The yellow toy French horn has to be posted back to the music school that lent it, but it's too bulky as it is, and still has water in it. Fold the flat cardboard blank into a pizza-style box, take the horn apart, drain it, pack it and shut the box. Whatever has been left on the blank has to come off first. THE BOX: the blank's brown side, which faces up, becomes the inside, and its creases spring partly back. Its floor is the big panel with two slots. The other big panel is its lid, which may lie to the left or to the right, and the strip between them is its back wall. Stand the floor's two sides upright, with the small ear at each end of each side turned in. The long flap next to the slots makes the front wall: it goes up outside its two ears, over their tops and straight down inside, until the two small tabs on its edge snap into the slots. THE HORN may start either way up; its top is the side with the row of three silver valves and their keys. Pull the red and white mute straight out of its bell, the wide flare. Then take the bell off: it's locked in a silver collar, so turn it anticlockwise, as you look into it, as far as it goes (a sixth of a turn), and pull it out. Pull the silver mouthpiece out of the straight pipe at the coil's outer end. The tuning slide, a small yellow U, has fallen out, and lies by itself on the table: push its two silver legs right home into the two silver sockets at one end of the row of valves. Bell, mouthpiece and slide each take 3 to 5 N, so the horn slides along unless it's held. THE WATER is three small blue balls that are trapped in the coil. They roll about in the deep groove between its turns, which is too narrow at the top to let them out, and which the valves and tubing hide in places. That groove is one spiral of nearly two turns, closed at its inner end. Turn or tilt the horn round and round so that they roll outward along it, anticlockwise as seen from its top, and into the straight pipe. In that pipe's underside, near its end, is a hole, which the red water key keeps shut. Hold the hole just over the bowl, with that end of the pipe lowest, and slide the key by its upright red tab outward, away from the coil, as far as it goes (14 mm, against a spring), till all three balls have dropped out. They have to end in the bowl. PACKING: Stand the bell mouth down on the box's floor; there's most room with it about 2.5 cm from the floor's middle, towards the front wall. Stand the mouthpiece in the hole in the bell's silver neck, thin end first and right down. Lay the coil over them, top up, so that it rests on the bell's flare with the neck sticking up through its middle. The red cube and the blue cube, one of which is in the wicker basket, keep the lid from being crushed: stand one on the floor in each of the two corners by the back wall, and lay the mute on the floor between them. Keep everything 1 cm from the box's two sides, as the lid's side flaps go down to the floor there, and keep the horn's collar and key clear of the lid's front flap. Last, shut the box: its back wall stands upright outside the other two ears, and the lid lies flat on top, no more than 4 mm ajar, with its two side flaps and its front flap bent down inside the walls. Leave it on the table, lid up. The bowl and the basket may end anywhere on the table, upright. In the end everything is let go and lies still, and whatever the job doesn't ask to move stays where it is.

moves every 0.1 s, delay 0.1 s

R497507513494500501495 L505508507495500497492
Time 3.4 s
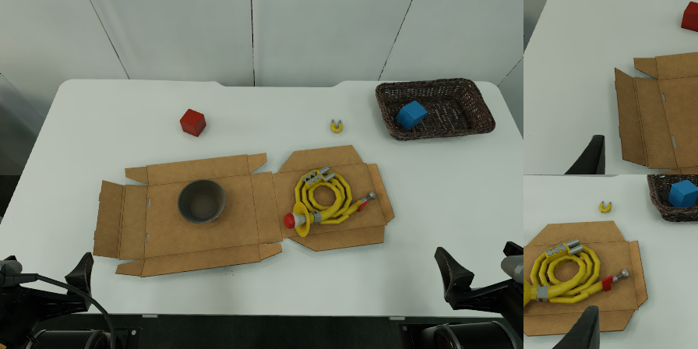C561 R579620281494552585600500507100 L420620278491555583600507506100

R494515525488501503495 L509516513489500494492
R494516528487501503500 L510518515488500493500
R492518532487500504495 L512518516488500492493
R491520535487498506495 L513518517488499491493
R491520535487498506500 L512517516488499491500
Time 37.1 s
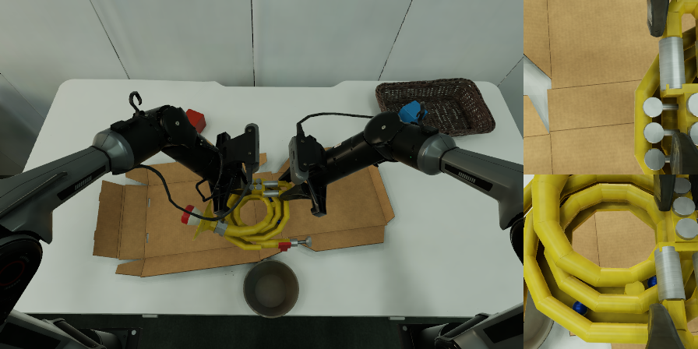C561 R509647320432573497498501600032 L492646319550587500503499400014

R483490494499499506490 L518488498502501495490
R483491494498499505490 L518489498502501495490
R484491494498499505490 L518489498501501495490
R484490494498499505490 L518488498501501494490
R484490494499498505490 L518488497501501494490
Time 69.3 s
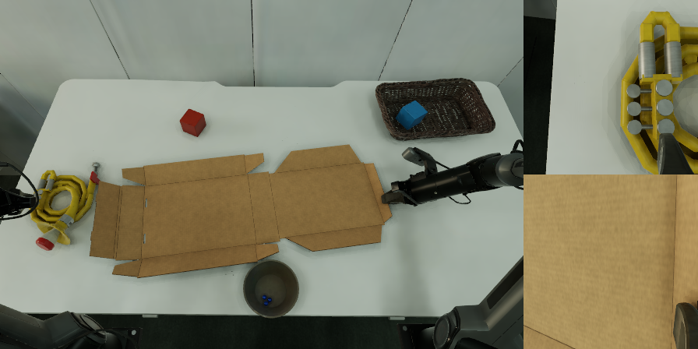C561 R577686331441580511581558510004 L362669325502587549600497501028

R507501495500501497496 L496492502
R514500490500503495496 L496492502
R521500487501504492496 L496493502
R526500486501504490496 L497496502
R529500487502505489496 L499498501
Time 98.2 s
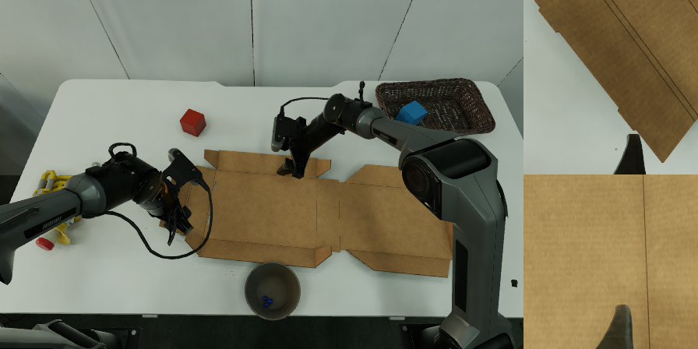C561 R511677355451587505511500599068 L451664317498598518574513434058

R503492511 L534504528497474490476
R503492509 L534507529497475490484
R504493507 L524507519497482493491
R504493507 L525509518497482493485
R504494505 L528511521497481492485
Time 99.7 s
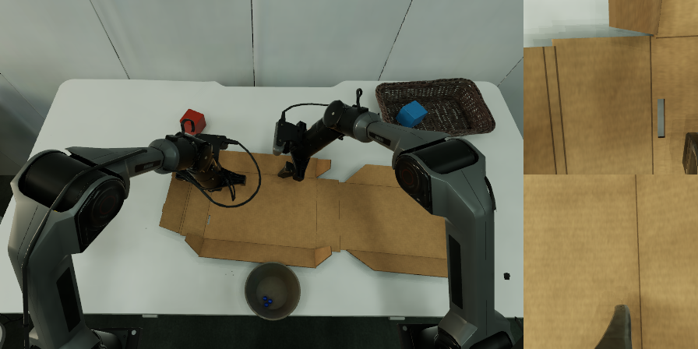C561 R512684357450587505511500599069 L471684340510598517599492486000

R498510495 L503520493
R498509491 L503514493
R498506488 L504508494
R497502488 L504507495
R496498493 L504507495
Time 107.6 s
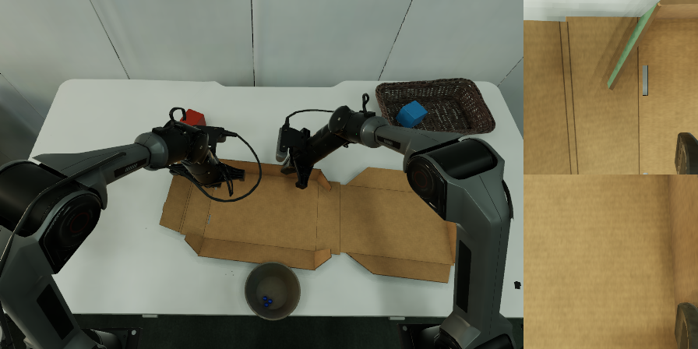C561 R513681350449586504513503599002 L471671336510598516598492483012

R505527480494497496498 L461488474502523509518
R505527480494497496498 L470491481502517508509
R505527480494497496498 L471492481502518507517
R505527480494497496498 L470491480502519507517
R505527480494497496498 L475492484502517506509
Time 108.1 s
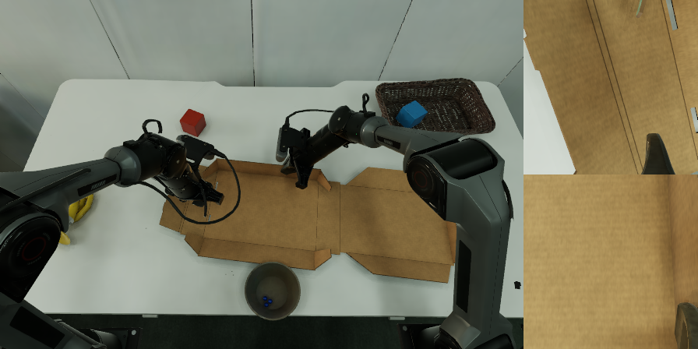C561 R513681350449586504513503599002 L460669325505599513591500459045

R505527480494497496498 L474493482502517506517
R505527480494497496498 L472494479502519506516
R505527479494497496498 L475494482502516505508
R505527480494497496498 L476495481502517505517
R505527480494497496498 L477495482502516505517
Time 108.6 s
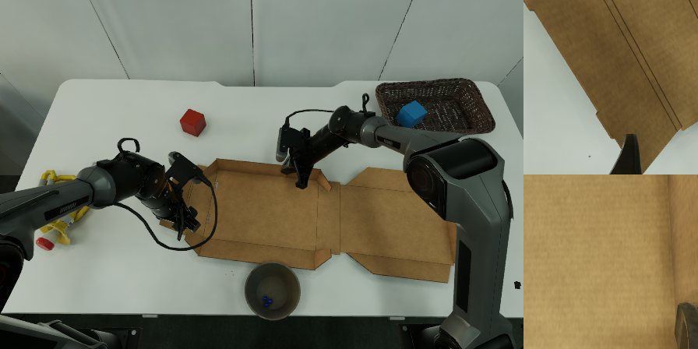C561 R513681350449586504513503599002 L451670314501599510579505439069

R505527480494497496498 L477496481502516505509
R505527480494497496498 L484495489502512504500
R505527480494497496498 L486495492502510503517
R505527480494497496498 L488495493502509503517
R505527480494497496498 L487495492502509502508
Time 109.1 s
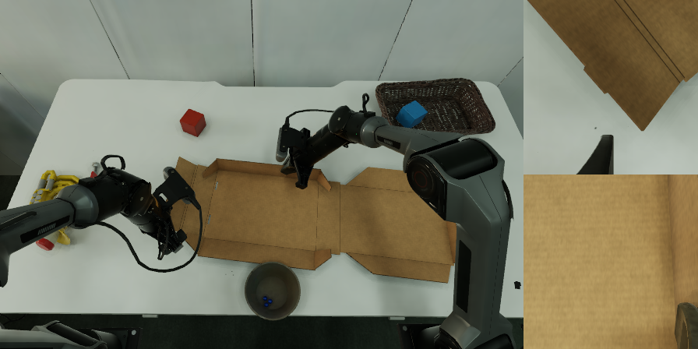C561 R513681350449586504513503599002 L445670306499600509568507427094

R505527480494497496498 L488496493502508502500
R505527480494497496498 L490495496502507502500
R505527479494497496498 L491496497502506502500
R505527480494497496498 L491495497502506502500
R505527480494497496498 L491496496502506502500
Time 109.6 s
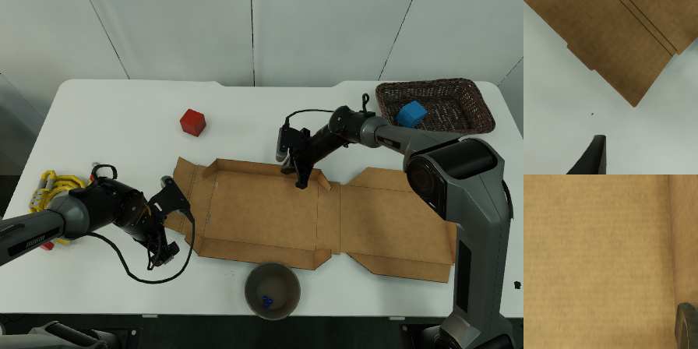C561 R513681350449586504513503599002 L442670303498600508562508422098

R505527480494497496498 L492495497502505502500
R505527480494497496498 L493495500502504501500
R505527480494497496498 L495494502502503501500
R505527480494497496498 L496494503502502501500
R505527480494497496498 L496494504
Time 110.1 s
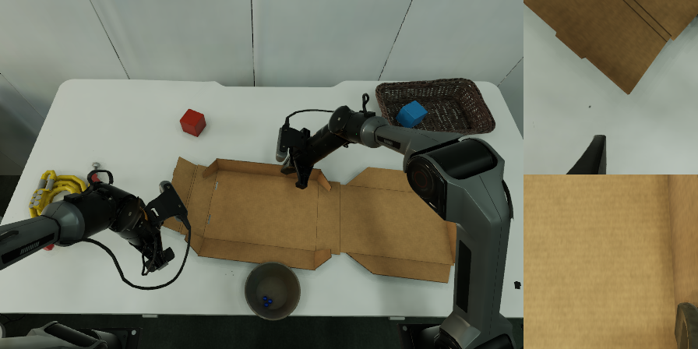C561 R513681350449586504513503599002 L441671301497600508557508419098

R505527480494497496498 L496495503
R505527479494497496498 L496495503
R505527479494497496498 L497496503
R505527480494497496498 L498497502
R505527480494497496498 L499498501
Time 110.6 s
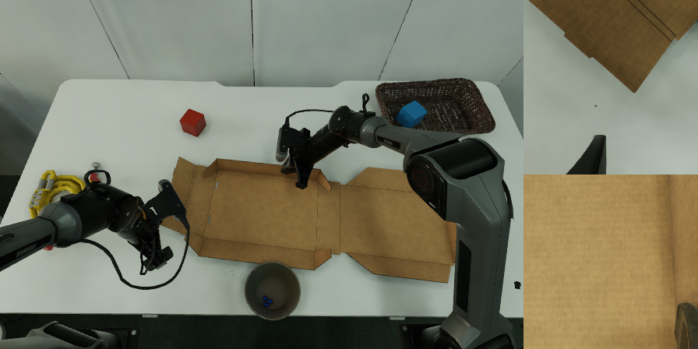C561 R513681350449586504513503599002 L440670301497599510557510418098

R505527480494497496498
R505527480494497496498
R505527480494497496498
R505527480494497496498 L499514502499500499500
R505527480494497496498 L497529504497500498500
R505527480494497496498 L498529503497500498500
R505527480494497496498 L498535501496500497500
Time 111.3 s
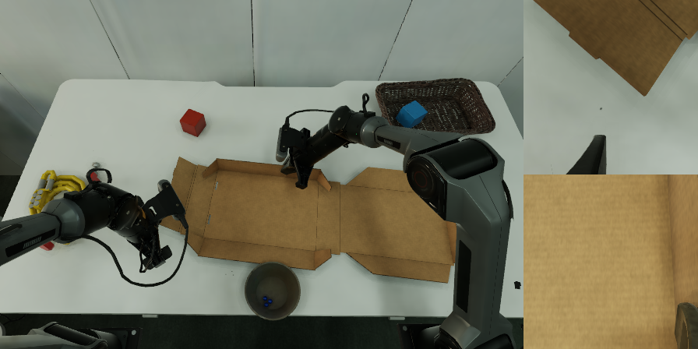C561 R513681350449586504513503599002 L439673303497600509556509418098

R505527480494497496498 L499540500495500496500
R505527480494497496498 L499533499496500497500
R505527480494497496498 L501526498497500498500
R505527480494497496498 L503522497
R505527479494497496498 L512516495
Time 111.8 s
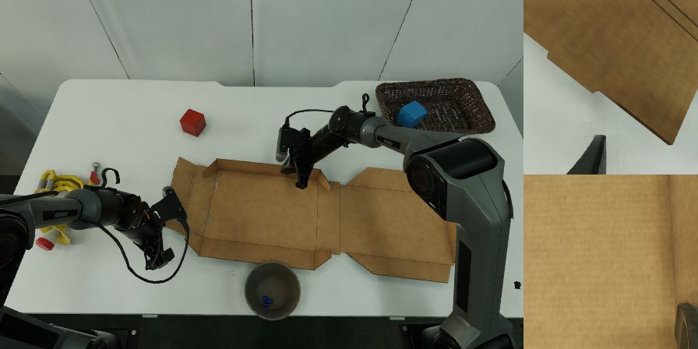C561 R513681350449586504513503599002 L438684304500600505554504416098

R505527479494497496498 L521509494500498500500
R505527480494497496498 L525502493504497502500
R505527480494497496498 L525500494507498505500
R505527480494497496498 L524498494510498506500
R505527480494497496498 L524496494511499506500
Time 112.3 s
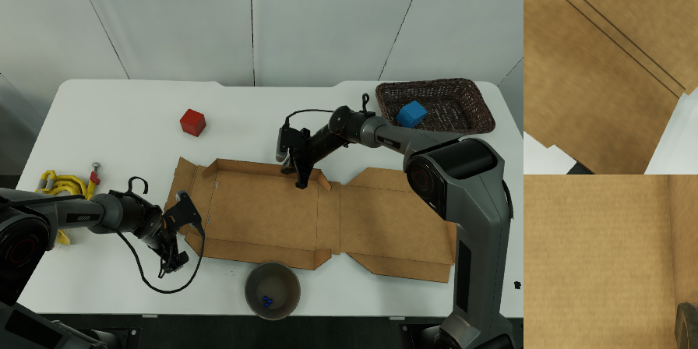C561 R513681350449586504513503599002 L445686303496599510556510418098

R505527480494497496498 L524496494511499506500
R505527480494497496498 L523496494510499506500
R505527480494497496498 L516498499507499504500
R505527480494497496498 L509500504504499503500
R505527480494497496498 L507501509
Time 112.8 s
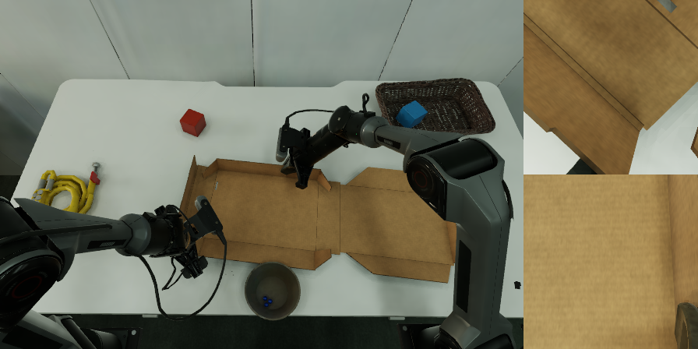C561 R513681350449586504513503599002 L454684303488596524554526420098

R505527480494497496498 L506502510
R505527479494497496498 L506503507
R505527479494497496498 L506502506
R505526480494497497498 L507499506495494494500
R505526480494497497498 L507497507490489490500
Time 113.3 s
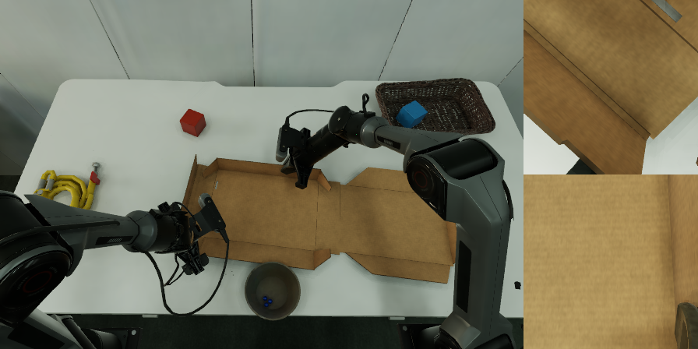C561 R513681350449586504513503599002 L454684305486596524552528419098

R505526480494496497498 L508495509486486487500
R505526480494496497498 L509494510486485485500
R505526480494496497498 L510496511487485484500
R505526480494496497498 L511497512488485483500
R505526480494496497498 L512500512488485483500
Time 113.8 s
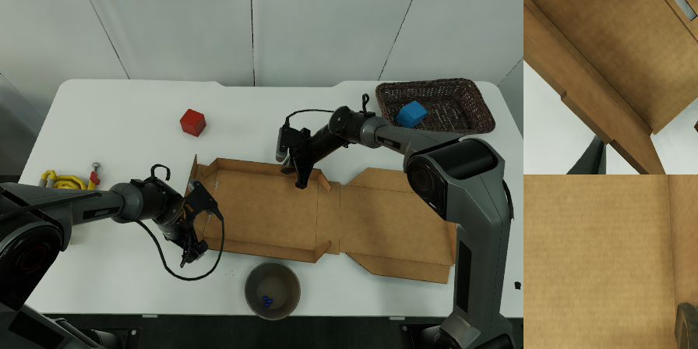C561 R513681350449586504513503599002 L454682306497600503567504426098

R505526480494496497498 L512502513489484483500
R505526480494496497498 L512504513490484483500
R505526480494496497498 L512506513490485484500
R504526480494496497498 L510505511493488488500
R505526480494496497498 L508504509497492493500
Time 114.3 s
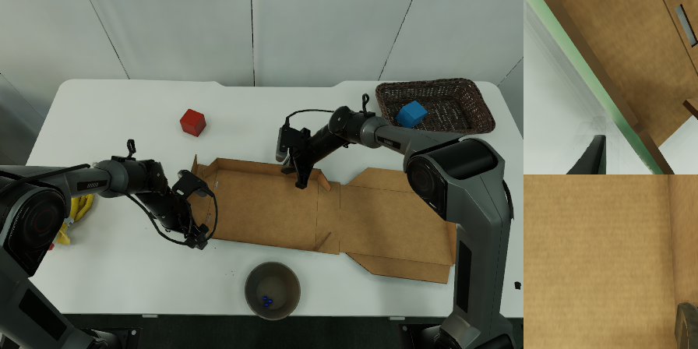C561 R513681350449586504513503599002 L456683309519597487577477441098

R505526480494496497498 L506503507500495496500
R505526480494496497498 L505502506500496498500
R504526480494496497498 L504502506500496499500
R504526480494496497498 L504502505500496499500
R505526480494496497498 L503502504501496499500
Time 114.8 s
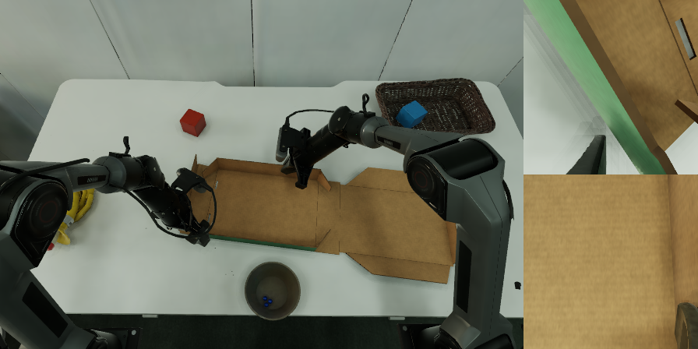C561 R513681350449586504513503599002 L458683310524596486578473444098

R505526480494496497498 L502502503
R505526480494496497498 L501501503
R505526480494496497498
R505526480494496497498
R505526480494496497498
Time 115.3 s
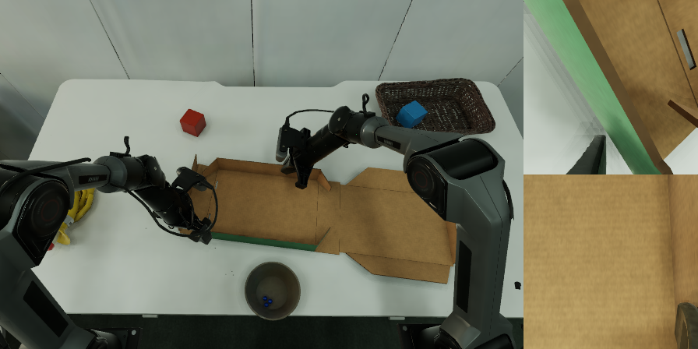C561 R513681350449586504513503599002 L458683311525596487579472446098

R505526480494496497498
R505526480494496496498
R505526480494496496498
R504526480494496497498
R504526480494496497498 L503500500501501502500
R505526480494496497498 L508499502502501504500
R505526480494496497498 L510496502506501510500
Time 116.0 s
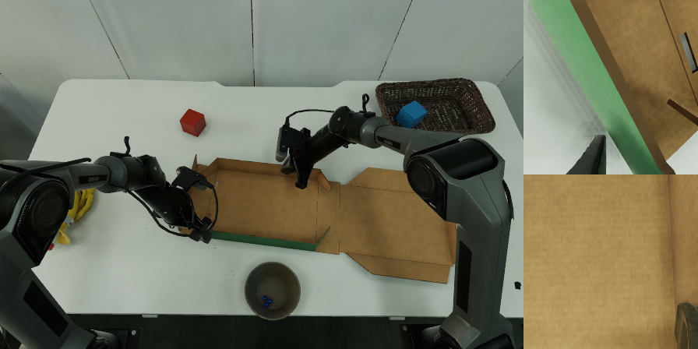C561 R513681350449586504513503599002 L459683311524596488580473447098

R504526480494496497498 L511493501509502514500
R505526480494496497498 L513489501512502516500
R505526480494496497498 L516486501513503516500
R505526480494496497498 L520485501514503516500
R505526480494497497498 L522485501514503515500
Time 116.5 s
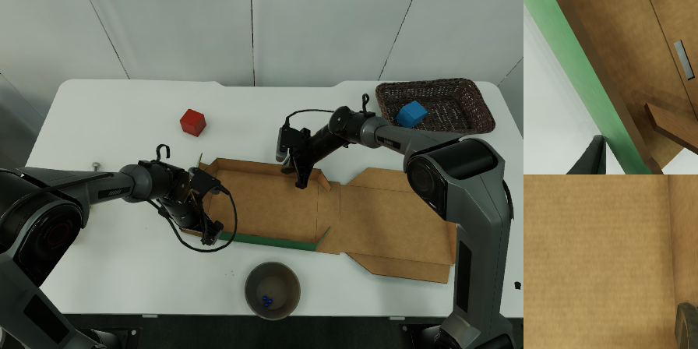C561 R513681350449586504513503599002 L461683311503600499584497446099

R504526480494497497498 L525486501512502512500
R504526480493497497498 L526487501510502510500
R505526480493497497498 L527489501508502506500
R504526480493497497498 L527492501506502504500
R504526480493497497498 L520494502504503502500
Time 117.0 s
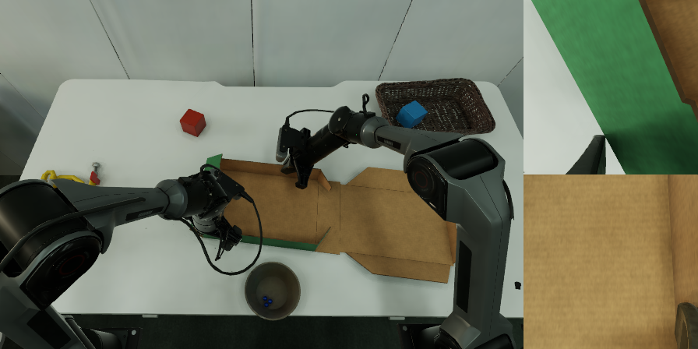C561 R513681350449586504513502599002 L468679310486598511583518447099

R505526480493497497498 L513496502503503501500
R504526480493497497498 L507495503503503502500
R504526480493497497498 L504494504504503503500
R504526480493497497498 L502493504505502504500
R505526480493497497498 L501492505505502505500
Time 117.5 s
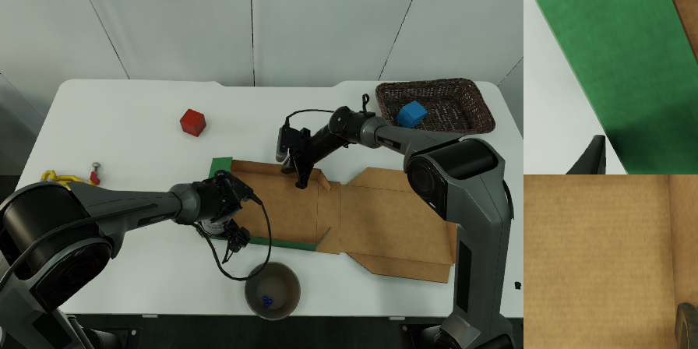C561 R513681350449586504513502599002 L471679310483598513582522447099

R504526480493497497498 L504491505506502506500
R504526480493497497498 L507491504506502507500
R504526480493497497498 L512491503505502506500
R504526480493497497498 L516492503504502503500
R504526480493497497498 L518493503504502502500
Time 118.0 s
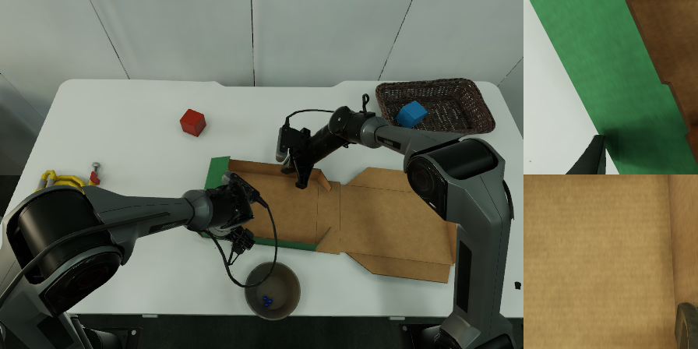C561 R513681350449586504513502599002 L473677310476595517580530448099

R504526480493497497498 L519494502504502502500
R504526480493497497498 L514496502501502499500
R504526480493497497498 L510498503498502495500
R504526480493497497498 L506500504496502492500
R504526480493497497498 L507501504495503489500
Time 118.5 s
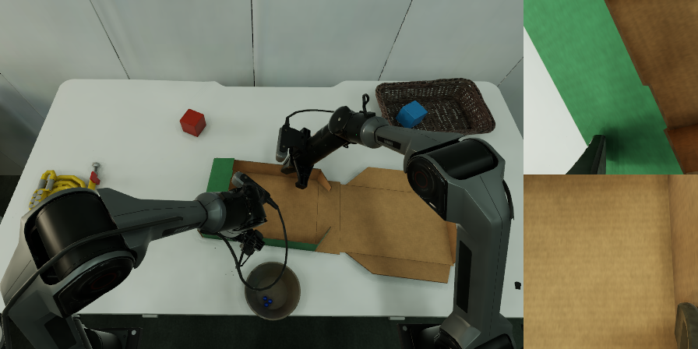C561 R513681350449586504513502599002 L478677309475595518579531447099

R504526480493497497498 L506497504494501486500
R504526480493497497498 L504492505493499484500
R505526480493497497498 L503489506492498483500
R505526480493497497498 L502487506491497482500
R504526480493497497498 L502486507492496482500
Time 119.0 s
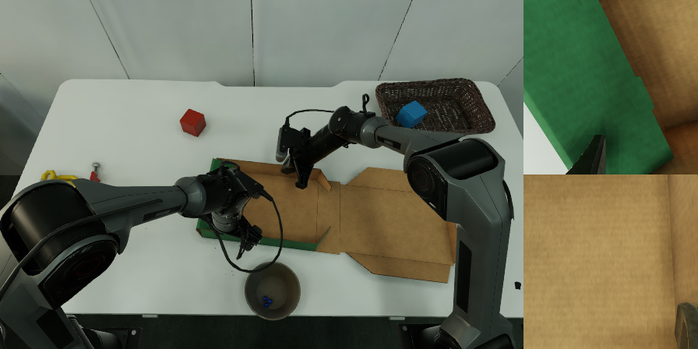C561 R513681351449586504513502599002 L479677309494600505583508445099

R504526480493497497498 L501486508492495482500
R505526479493497497498 L501486508492495482500
R504526479493497497498 L500486508492495482500
R504526479493497497498 L499490502494499488500
R505526479493497497498 L499493498497502494500
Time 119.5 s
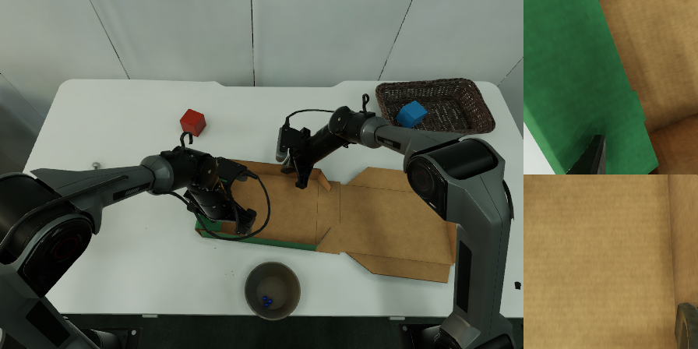C561 R513681351449586505513502599002 L480674312519598494587481455099

R505526479493497497498 L498495495498503499500
R504526479493497497498 L497496495499504500500
R504526479493497497498 L497496494499504500500
R505526479493497497498 L497496494499504500500
R504526479493497497498 L498497494499503501500
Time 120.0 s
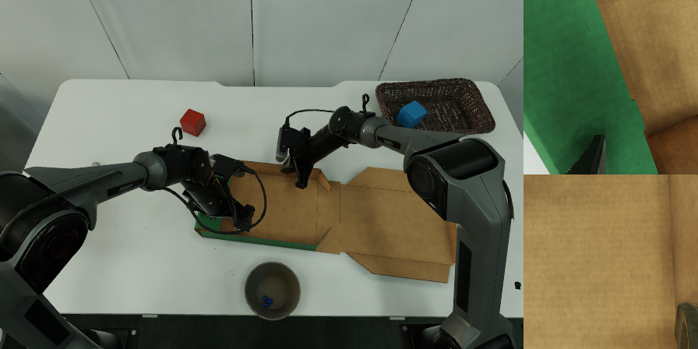C561 R513681351449586505513502599002 L481673313523597494586477455099

R504526479493497497498 L498499495
R504526479493497497498 L498500496
R505526479493497497498 L497501497
R504526479493497497498 L498501498
R504526479493497497498 L498501499
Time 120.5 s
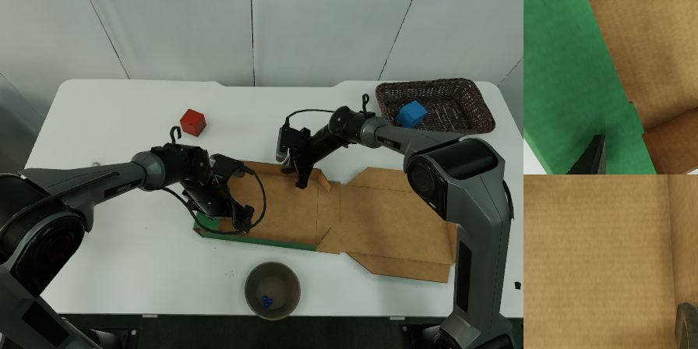C561 R513681351449586505513502599002 L480672313523597493586477454099

R504526479493497497498 L498501499
R504526479493497497498 L499501499
R505526479493497497498
R504526479493497497498 L495502502499496500483
R504526479493497497498 L491503504499492499483
R504526479493497497498 L489504506499489499473
R505526479493497497498 L489503508500486498481
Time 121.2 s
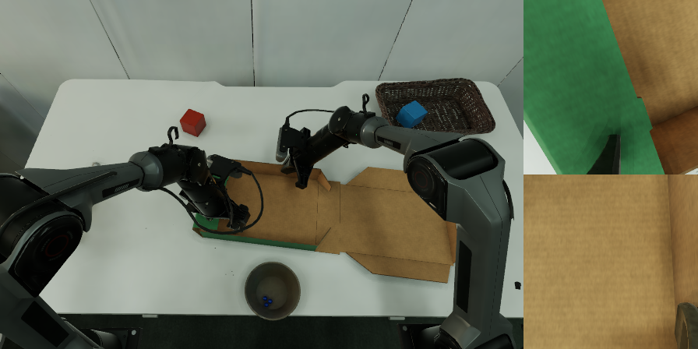C561 R513681351449586505513502599002 L478672312522597493587477456078

R505526479493497497498 L490503508500485498473
R504526479493497497498 L491503509500485497482
R504526479493497497498 L491504510500485497473
R504526479493497497498 L491503510500485497482
R504526479493497497498 L490503510501485498473
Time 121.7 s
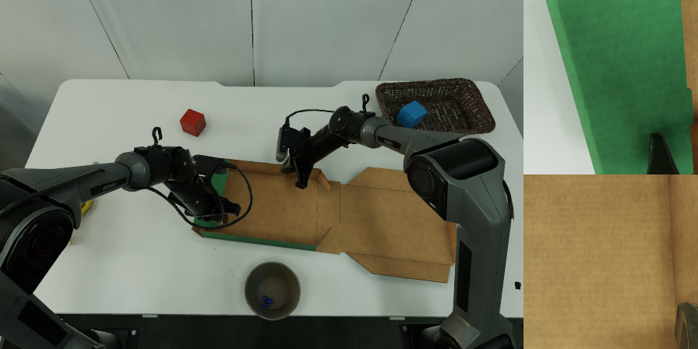C561 R513681351449586505513502599002 L473674314524597495593475472033

R504526479493497497498 L491503510501485498481
R504526479493497497498 L493503509503489506491
R505526479493497497498 L496501508505493514500
R504526479493497497498 L496500508506495521500
R504526479493497497498 L497499508506498524500
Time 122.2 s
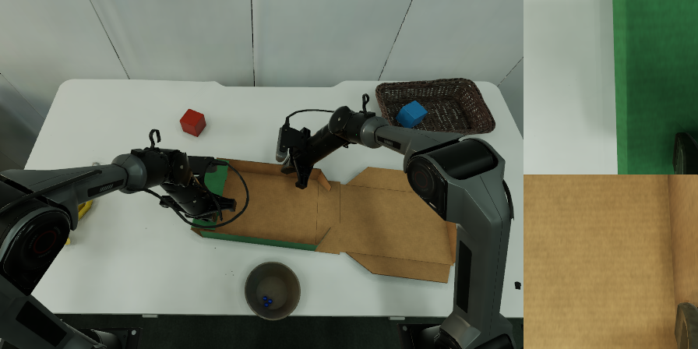C561 R513681351449586505513502599002 L469675316517599500598484485011

R504526479493497497498 L498500508506498525500
R504526479493497497498 L498500506505498525500
R505526479493497497498 L498501505505498525500
R505526479493497497498 L497501505505499525500
R504526479493497497498 L498502504504499517500
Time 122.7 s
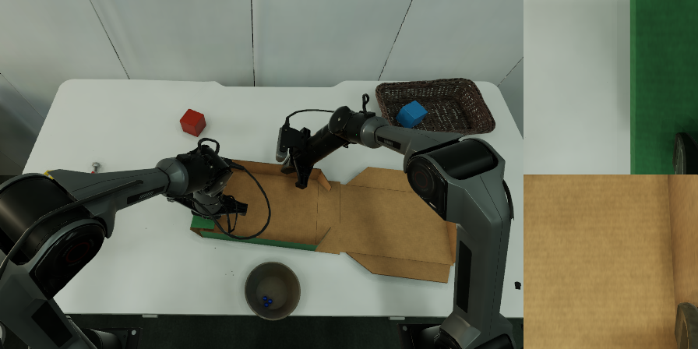C561 R513681351449586505513502599002 L468674317482598506597519486011

R504526479493497497498 L500502504502499509500
R504526479493497497498 L497501504501499502518
R505526479493497497498 L493500504500500499518
R505526479493497497498 L491500505500500498527
R504526479493497497498 L489499505500500497519
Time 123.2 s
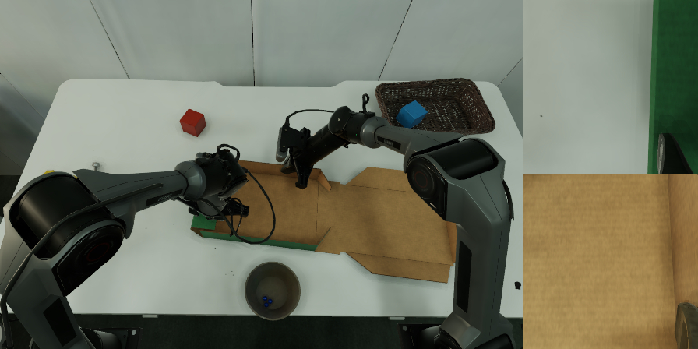C561 R513681351449586505513502599002 L465674317470595507594530487032

R504526479493497497498 L489499505501500496528
R505526479493497497498 L489499504501501496519
R504526479493497497498 L494502503499501489509
R504526479493497497498 L499505503498501482500
R505526479493497497498 L502508503497501477500
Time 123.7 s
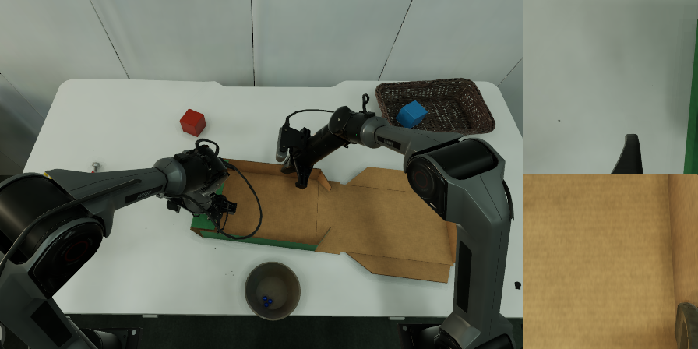C561 R513681351449586505513502599002 L460673318476597507596525486064

R505526479493497497498 L505509502497501475500
R504526479493497497498 L505508502497501475500
R504526479493497497498 L505508502497501475500
R505526479493497497498 L505508501498501475500
R504526479493497497498 L505508501498501475500
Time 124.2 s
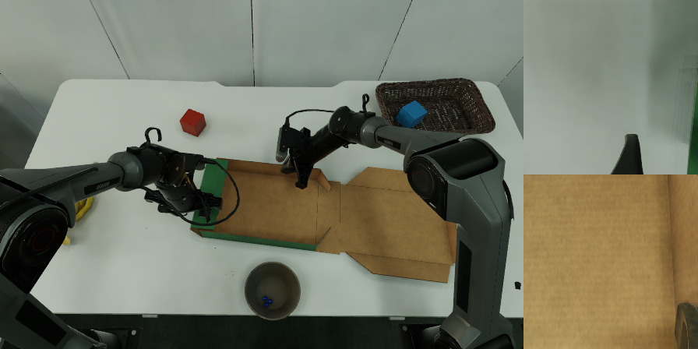C561 R513681351449586505513502599002 L459675318505600502599495486064

R504526479493497497498 L514506500499500483489
R504526479493497497498 L523504499500500491489
R505526479493497497498 L528505500501499498485
R504526479493497497498 L527506500501499502490
R504526479493497497498 L520510503502498509490
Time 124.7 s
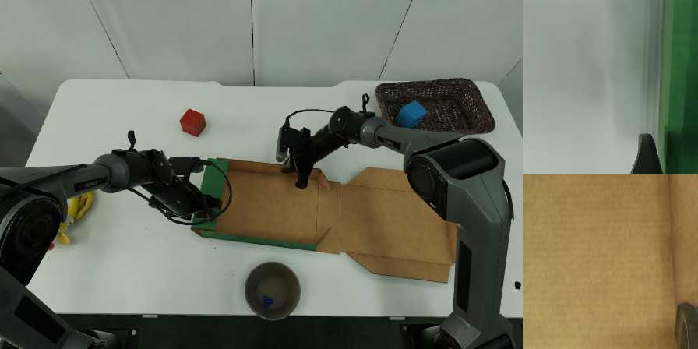C561 R513681351449586505513502599002 L464677316525597499596475486047

R504526479493497497498 L512513506504499516495
R504526479493497497498 L505514507505499517486
R505526479493497497498 L501514508505499515488
R505526479493497497498 L500513508504499512493
R504526479493497497498 L501510507503500508500
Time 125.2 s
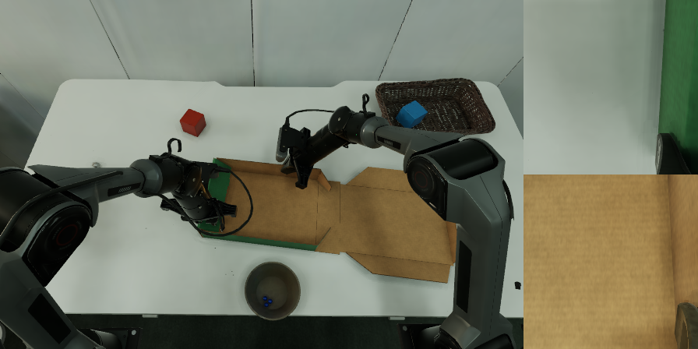C561 R513681351449586505513502599002 L467681316507600501599493487030

R504526479493497497498 L499508507502499504480
R505526479493497497498 L497506507502500501480
R504526479493497497498 L496506507502500500489
R504526479493497497498 L498507506
R505526479493497497498 L500507505501501499487
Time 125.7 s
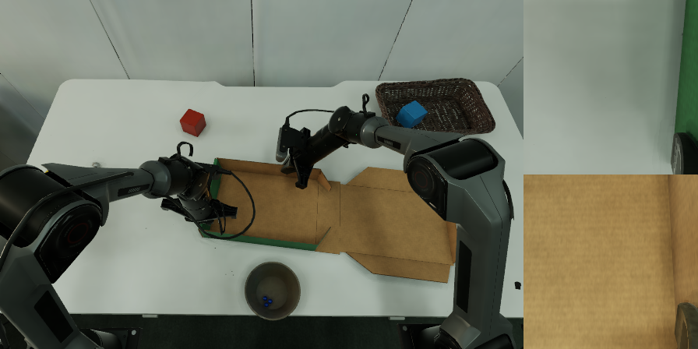C561 R513681351449586505513502599002 L465683316500600502599501487013

R504526479493497497498 L500506505501501499487
R505526479493497497498 L501506505501501499492
R505526479493497497498 L501506505501501499492
R505526479493497497498 L501506505501501499492
R505526479493497497498 L501505505
R505526479493497497498 L501505505
R505526479493497497498 L501505505
R504526479493497497498 L501506505
R505526479493497497498 L501506505
R505526479493497497498 L501505505
R505526479493497497498 L501505505
R505526479493497497498 L501506505
R504526479493497497498 L501506504
R505526479493497497498 L501505505
R503519484495498497498 L501505505
R502512490496499498498 L501505505
R501506495498500499498 L501505505
R500501499500501500498 L501505505
R501502497 L502505505
R501503497 L502505504
R501503497499500500528 L501505504501501499522
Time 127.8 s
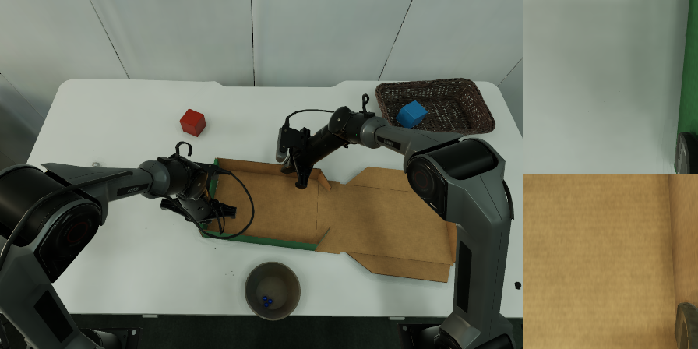C561 R513681351450586505513502599002 L465683317500600502599501487008

R501503497499500500528 L501505505501501499522
R501501498499500500520 L501505504501501499516
R498493502 L502501502
R497491504 L502499501
R498491504
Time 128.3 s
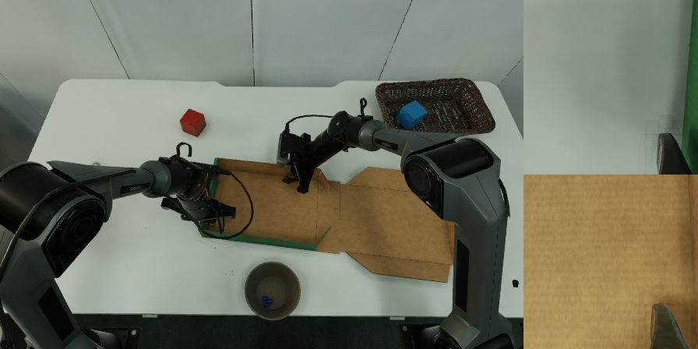C561 R514685349452587502512504599029 L464685318500600503599500485028

R498492504
R498492504
R498494503
R499496503
R499498502
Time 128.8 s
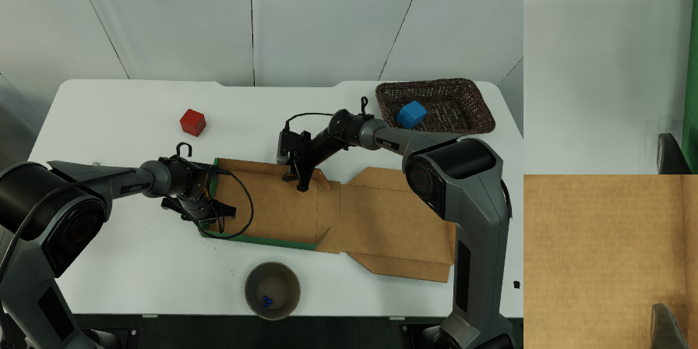C561 R514683349451587504512503599029 L464685318500600503599500485028

R500487500 L500476500
R500475500 L499453500
R500468499 L485454502500499500500
R501469496 L471467505501498500500
R502476494 L465482506
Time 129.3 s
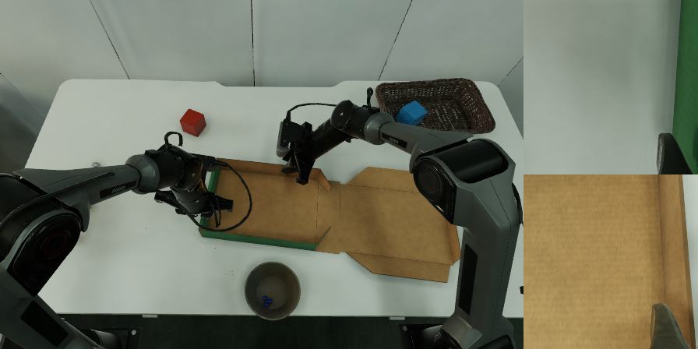C561 R513675351449586506514501599029 L462675318500600504599500486028

R502488493 L461491505
R501496494 L459496504500499500500
R501501495 L457498504
R501502495 L468498502
R501502495 L469498503500499500500
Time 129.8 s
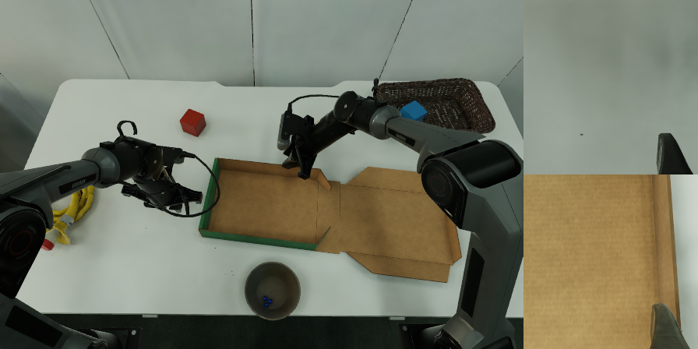C561 R513670351449586506514501599029 L446672321500600503599501489028

R501503495 L465497505
R500502496 L460498507501499500500
R500502497 L468498505
R500501498 L469498504501499499500
L465498505
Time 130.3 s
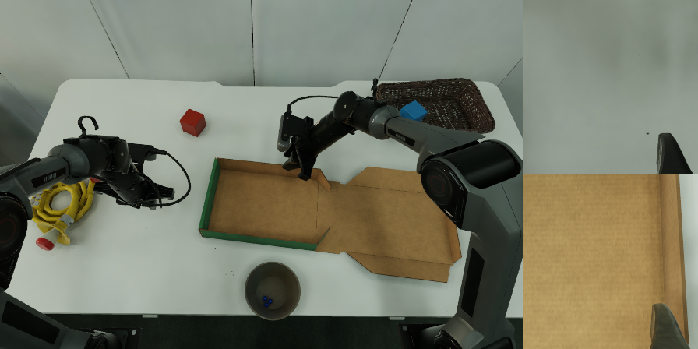C561 R514670350450587505512502599029 L432672322499600503600501491028

L460498507502499499500
L469498506
L469498508502499500500
L465498510
L459498512502498500500
